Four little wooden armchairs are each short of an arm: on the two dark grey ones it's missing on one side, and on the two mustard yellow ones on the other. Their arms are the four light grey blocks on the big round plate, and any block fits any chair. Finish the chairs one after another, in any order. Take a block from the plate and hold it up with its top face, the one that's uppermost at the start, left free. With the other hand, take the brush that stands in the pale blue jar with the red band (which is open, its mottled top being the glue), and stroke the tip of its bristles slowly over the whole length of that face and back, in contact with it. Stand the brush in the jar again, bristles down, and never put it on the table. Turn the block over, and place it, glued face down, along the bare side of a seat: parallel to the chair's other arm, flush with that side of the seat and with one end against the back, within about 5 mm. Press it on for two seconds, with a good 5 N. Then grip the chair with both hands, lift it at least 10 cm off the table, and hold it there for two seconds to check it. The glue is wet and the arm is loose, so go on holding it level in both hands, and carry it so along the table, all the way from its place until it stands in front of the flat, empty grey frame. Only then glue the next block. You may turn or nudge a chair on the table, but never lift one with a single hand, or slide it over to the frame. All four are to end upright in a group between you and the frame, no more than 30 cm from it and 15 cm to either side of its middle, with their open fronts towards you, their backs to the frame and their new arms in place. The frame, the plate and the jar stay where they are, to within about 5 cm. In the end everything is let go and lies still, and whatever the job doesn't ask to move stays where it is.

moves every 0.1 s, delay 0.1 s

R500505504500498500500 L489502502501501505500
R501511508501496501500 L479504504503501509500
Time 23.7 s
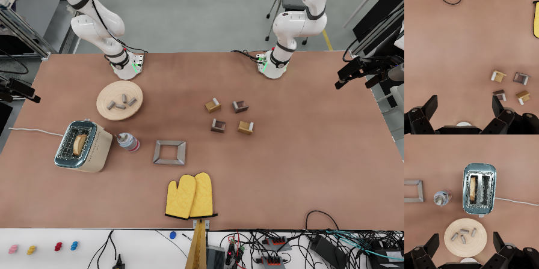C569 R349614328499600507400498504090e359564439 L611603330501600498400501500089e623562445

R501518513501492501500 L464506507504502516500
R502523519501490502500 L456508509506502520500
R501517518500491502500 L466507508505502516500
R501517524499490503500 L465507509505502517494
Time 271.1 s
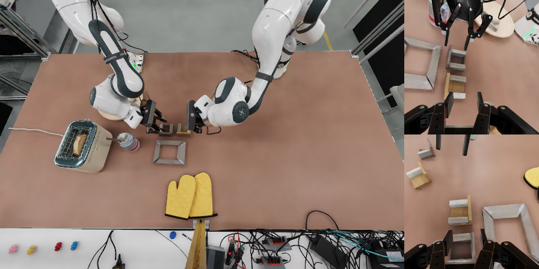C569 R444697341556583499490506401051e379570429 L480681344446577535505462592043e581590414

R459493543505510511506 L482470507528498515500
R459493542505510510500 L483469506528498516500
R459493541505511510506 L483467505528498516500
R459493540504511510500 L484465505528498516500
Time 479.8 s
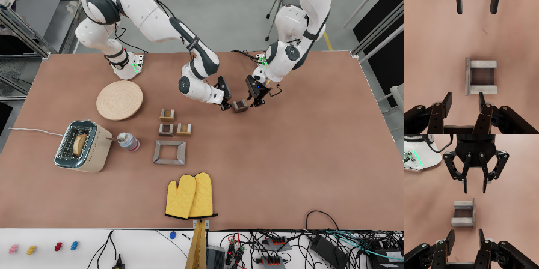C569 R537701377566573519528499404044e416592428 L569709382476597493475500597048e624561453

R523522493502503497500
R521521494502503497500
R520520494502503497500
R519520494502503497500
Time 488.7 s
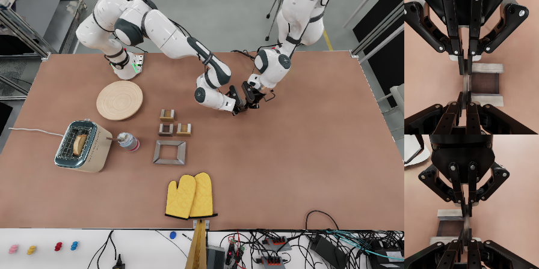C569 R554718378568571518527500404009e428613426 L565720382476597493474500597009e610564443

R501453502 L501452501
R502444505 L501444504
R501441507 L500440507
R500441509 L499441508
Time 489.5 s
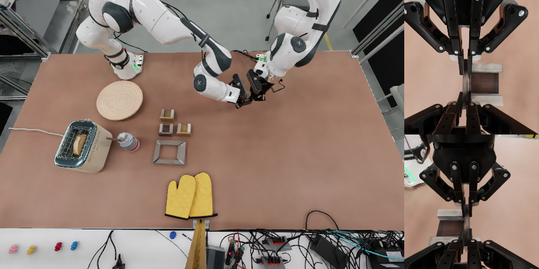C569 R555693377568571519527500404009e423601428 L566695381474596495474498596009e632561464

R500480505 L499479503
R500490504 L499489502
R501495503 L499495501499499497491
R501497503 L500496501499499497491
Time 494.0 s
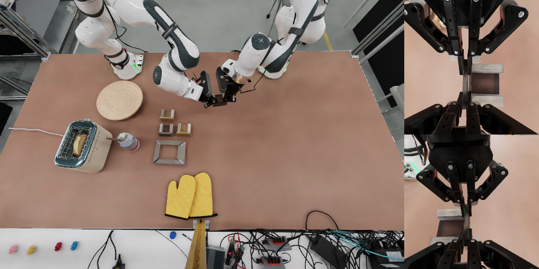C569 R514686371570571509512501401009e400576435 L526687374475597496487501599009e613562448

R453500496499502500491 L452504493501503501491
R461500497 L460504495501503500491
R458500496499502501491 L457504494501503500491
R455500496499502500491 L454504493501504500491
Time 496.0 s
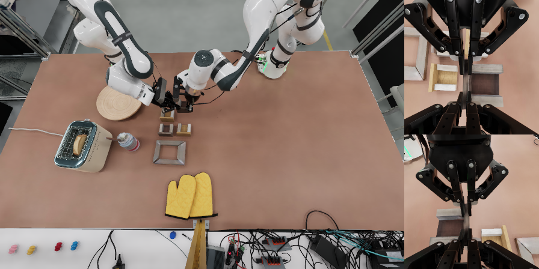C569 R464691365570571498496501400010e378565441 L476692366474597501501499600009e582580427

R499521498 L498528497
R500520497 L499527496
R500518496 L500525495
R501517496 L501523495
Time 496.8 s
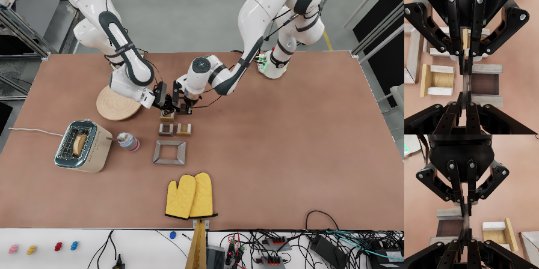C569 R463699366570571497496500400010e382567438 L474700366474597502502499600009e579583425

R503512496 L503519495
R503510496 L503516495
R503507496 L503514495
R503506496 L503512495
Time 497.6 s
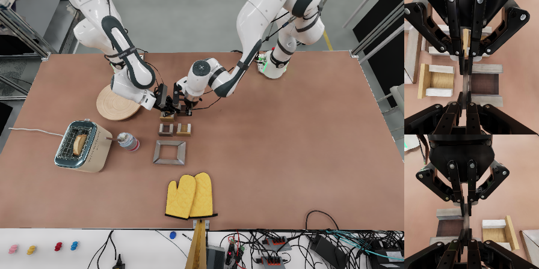C569 R463703365570572497496500400010e384569436 L474704366474597501501499600009e578585424

R503499498 L503505497
R503496500 L502502498
R502494501
R501494502
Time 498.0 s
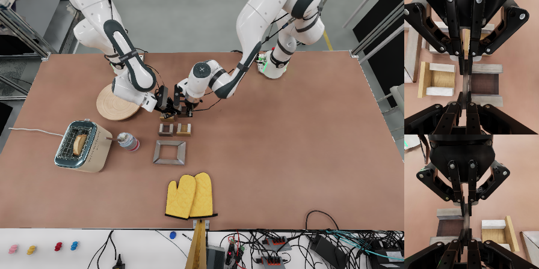C569 R463704364570572498498500400010e385570434 L475705365475597501501499600009e578586423

R501494502
R501494503
R500503503 L500508502
R500511503500500498491 L499515502500501499491
R499519503 L499523502500501498491
R499526503 L498529502
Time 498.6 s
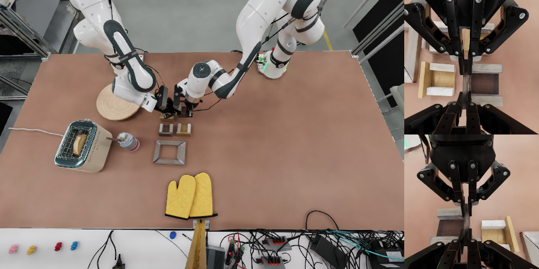C569 R463705364570571498498499400010e386570434 L475706365475597501501499600009e577586423

R498523501500501498491 L498526501
R499523500 L498524500500500498491
R500520499 L499521499
R500518498 L500518499
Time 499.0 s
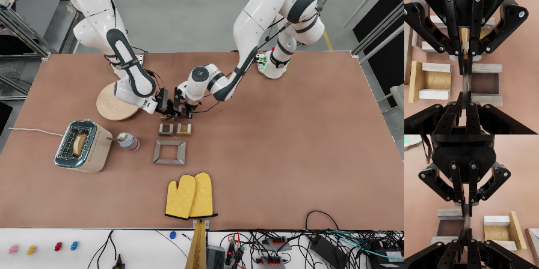C569 R463711365571570499498500400010e389572431 L474712366476597501502499600009e575589422

R500514498 L500514499
R500513498 L500513499
R500512499 L500512499
R500512499 L500511499
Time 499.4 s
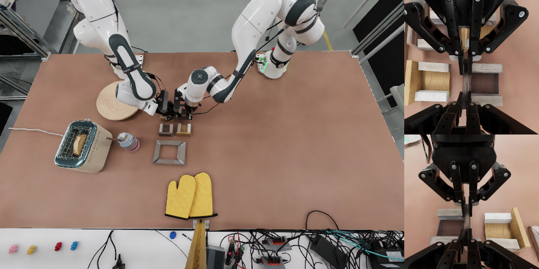C569 R463714365572570499499500400010e391574429 L474715366477597502502499600009e574591421

R500513499 L500512499
R500514499 L500513499
R500513499 L500511499
R500510499 L500509499
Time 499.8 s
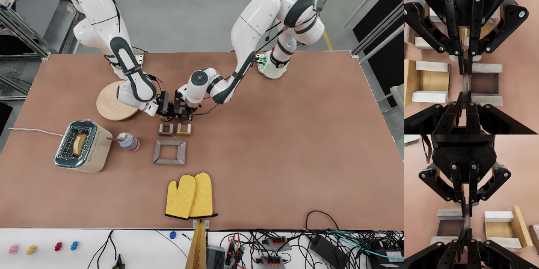C569 R463716365572570499499500400010e392575428 L474717366477597502502499600009e573591420

R500508499 L500506499
R500506499 L500504499
R500505499 L500504499
R500505499 L500503499
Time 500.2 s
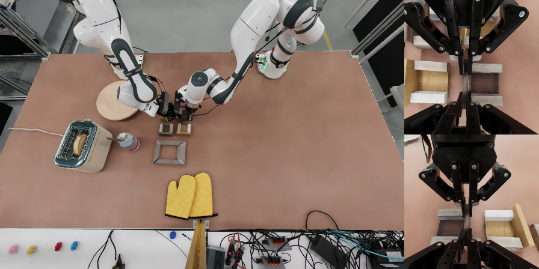C569 R463717365572570499499500400010e392575427 L474719366477597502502499600009e573592420

R500505499 L499503499
R499504499 L499503499
R499503499 L499502500
R499502500
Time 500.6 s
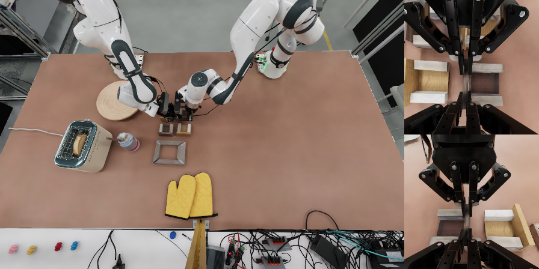C569 R463718365572569498498499400010e393576427 L474719365477597501503499600009e573592420

R499502500
R499502500
R499502500
R499502500
R499502500
R499502500
R499502500
R499502500
R499502500
R499502500
R499502500
R499502500
R499502500
R499502500
R499502500
R499502500
R499502500 L499504501
R499502500 L499507501
R499502500 L499507501
R499502500 L499507501
R499501500500501500517 L499505501500499500517
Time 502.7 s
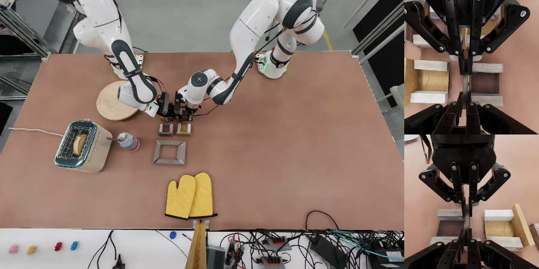C569 R463718365572569498498499400009e393576427 L474719365478597501503499600009e572593420

R499501500501501500517 L499503500500499500517
R499499500501501500535 L499501500500499500534
R499496499500501500525 L498498502500499500527
R497486498500501499518 L497486505501500500517
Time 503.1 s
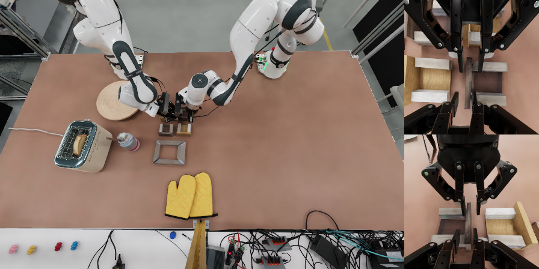C569 R463720366572570498498500400032e393576427 L475721364478598500502500600030e572593420

R495478497500501499507 L498478508501500500510
R491471497 L501470509
R486463498 L504462510
R487464499 L507466511
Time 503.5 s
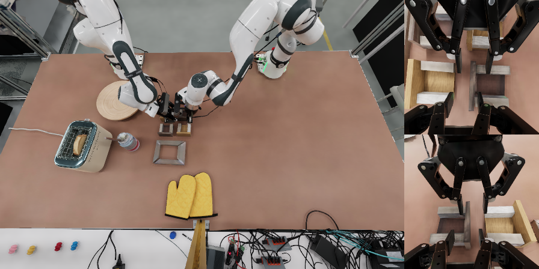C569 R462719365571570497496500400045e393576427 L474719362477597499502501600044e572593420

R488469503 L508472513
R489475506 L508480514502500498500
R490480508 L508486515503500498500
R491483507 L508489515503500498500
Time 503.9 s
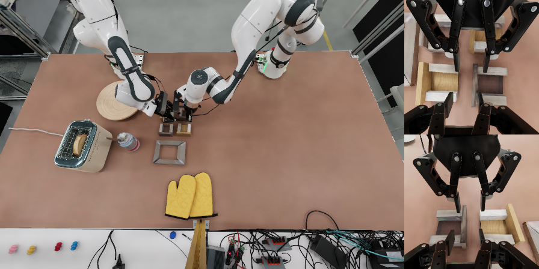C569 R461715363572570496495499400045e391574428 L473714362476597499502502600044e574591421

R491483507 L508489515503500498500
R493482505 L507489513
R496483503 L505490511
R499487502 L504493508
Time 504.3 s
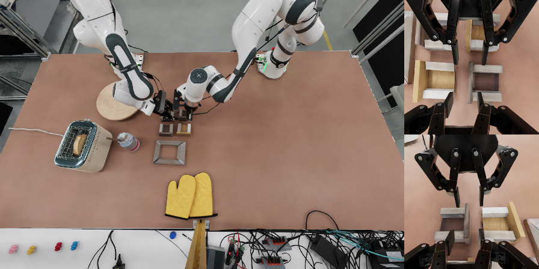C569 R459713365571570497496500400045e389573430 L475712364478598501502500600044e574590422

R501493501 L502497505
R502499501 L501501502
R502503500 L499503500
R502505499 L497503499
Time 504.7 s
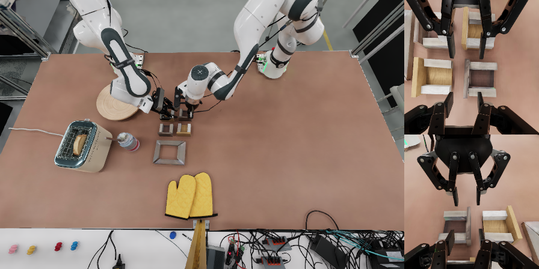C569 R459709366572569497496500400045e386571432 L476710366479598501502499600044e576587423

R502505498 L496502498
R501505498 L496502498
R501505497 L496502498
R501505497 L496502498
R501505497 L496502498
R501504497 L496502498
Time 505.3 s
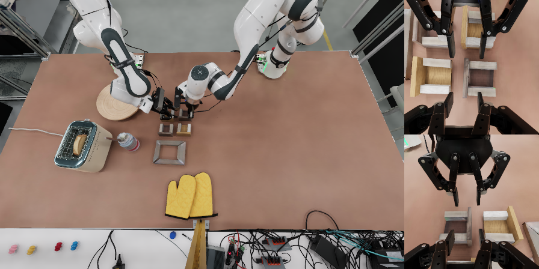C569 R459710366572569498497500400045e386571432 L476711366479598501502499600044e576587423

R502503497 L496502498
R502501496 L496501497
R502500496 L496501497
R502500497 L497500497
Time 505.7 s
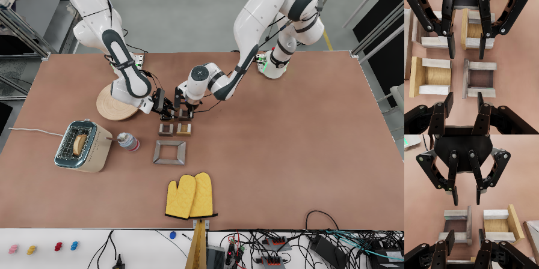C569 R459711366572569498497500400045e387571431 L476711366478598502502499600044e576588423

L498500498
hold
hold
hold
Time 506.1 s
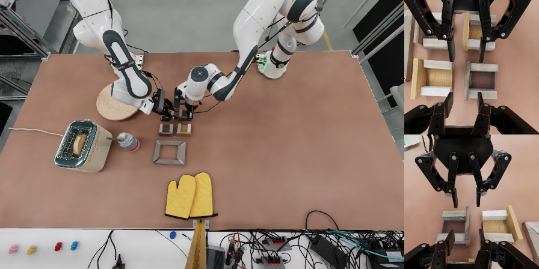C569 R459711365572569498497500400045e387572431 L475711365478598501501499600044e575588422

hold
R495491501 L502489501
R490482501 L504478501
R483466502 L507460501
R478450503 L511444502
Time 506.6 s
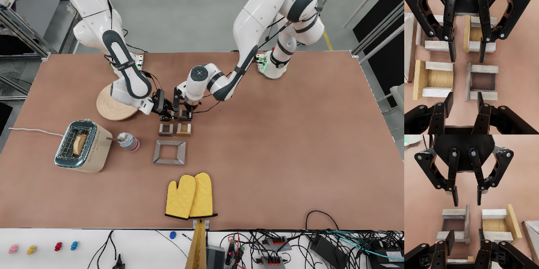C569 R458711364571570498498500400045e386571432 L474709364477597501501500600044e576587423

R473437506 L516432504
R470430510 L519427505
R471436514499502497500 L519436506
R475445516500501497500 L519447507
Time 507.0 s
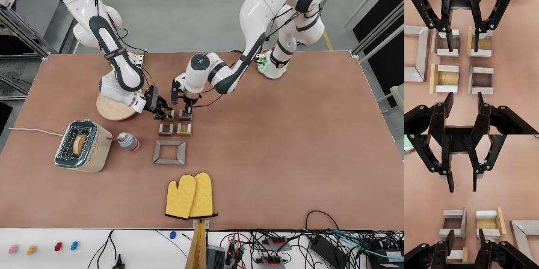C569 R452698361570571498498500400045e378567437 L475692364476597501502500600044e581582426

R483463517 L516468506
R489478516 L514485506
R494489514 L512496505
R496494512 L512501504
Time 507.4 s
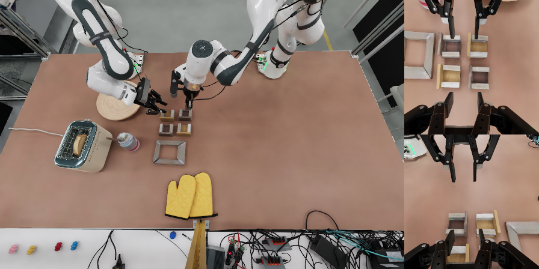C569 R447687363572570498498499400045e368563445 L476681364476597501503500600044e585577429

R497495510 L512501504
R498493509 L511501504
R498493508 L510500504
R499492507 L508498503
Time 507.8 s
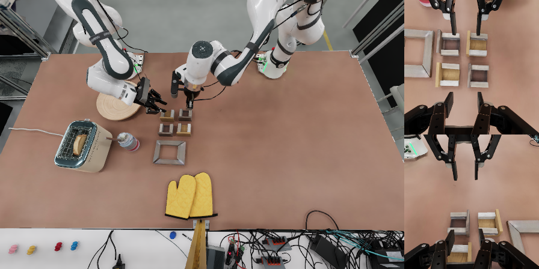C569 R447688364572570498498500400045e368563446 L478682364477597501502499600044e585577429

R499493505 L506497503
R500496503 L504496503
L502496502
L500498502
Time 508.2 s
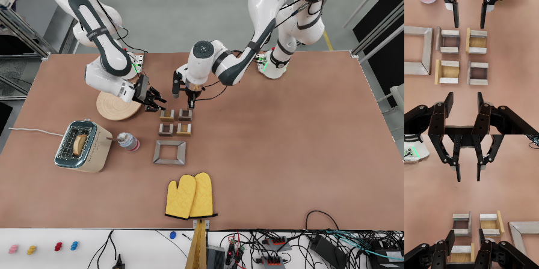C569 R446685366573569498497500400045e365562448 L479682365478597502502499600044e586577429

R501503498
R501503498
R501503498 L499502499
R501503498 L499501499
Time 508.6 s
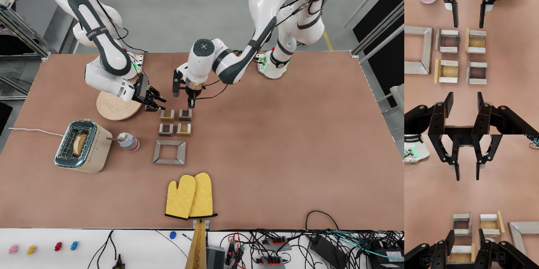C569 R446685366573569498497500400045e365562448 L480681366478598502502499600044e586576430

R501503498 L499501498
R501503498 L499501498
R501503498 L498501498
R501503498 L498501499
R500503498 L498501499
R500503498 L498501499
R500503498 L498501499
R501502498 L498501499
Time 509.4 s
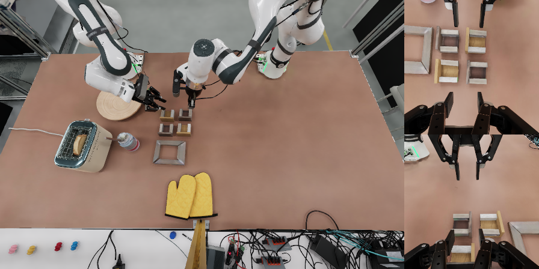C569 R446685366572569498497500400045e365562448 L480681365478598502502499600044e586576430

R501502498 L498501499
R501500498 L498501499
R502499498 L498501499
R502499498 L498501498
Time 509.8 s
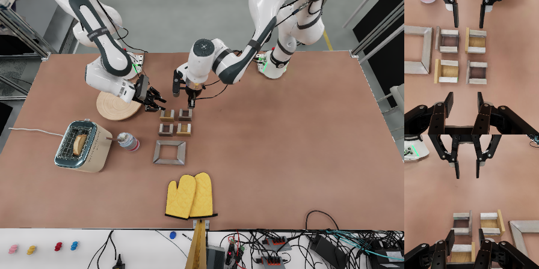C569 R446686366572569498497500400045e366562448 L480681366478598502502499600044e586576430

R501499498 L498501498
L498501498
L498500498
L498500498
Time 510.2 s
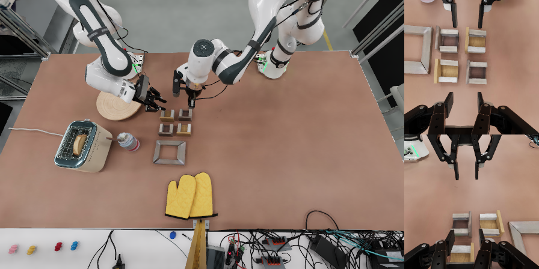C569 R446686366572569498497500400045e366562448 L480682366478598502502499600044e586576430

L498499498
L499499498
hold
hold
hold
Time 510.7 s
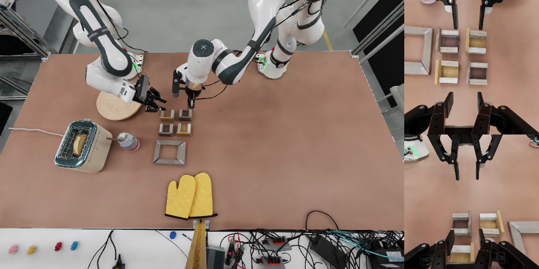C569 R446686366572569498497500400045e366562448 L479681365478598502502499600044e586576430

hold
hold
hold
hold
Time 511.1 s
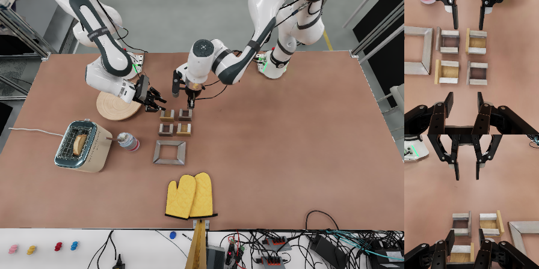C569 R446686366572569498497500400045e366562447 L479681365478598501502499600044e586576430

hold
hold
hold
hold
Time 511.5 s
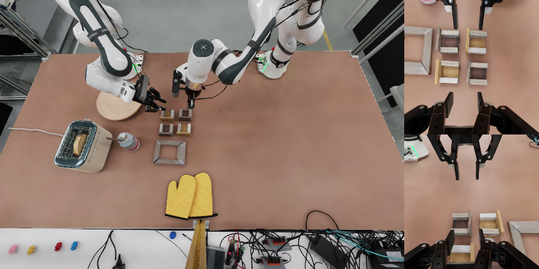C569 R446686365572569498497500400045e366562447 L479681365478598501502499600044e586576430

hold
hold
hold
hold
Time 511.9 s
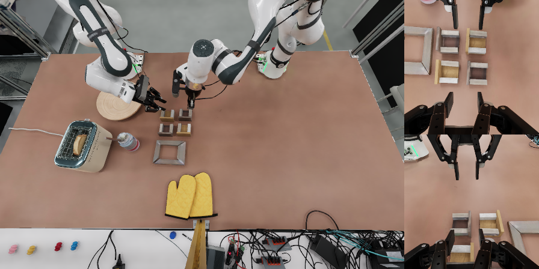C569 R446686365572569498497500400045e366562447 L479681365478598501502499600044e586576430

done
